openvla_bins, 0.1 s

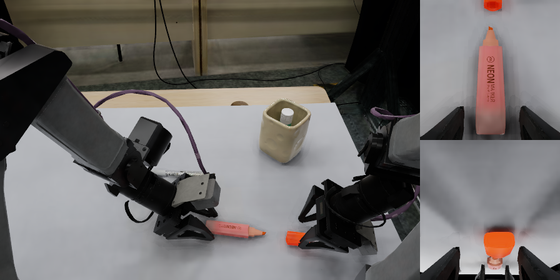R 169 161 622, -52 53 67, -17 70 -69, 47. L -2 154 641, 78 53 34, -14 67 -73, 44. Camera 578, 0 -71 -70

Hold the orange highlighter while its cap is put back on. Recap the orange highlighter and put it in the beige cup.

128 128 128 128 128 128 134 128 128 128 128 128 128 128
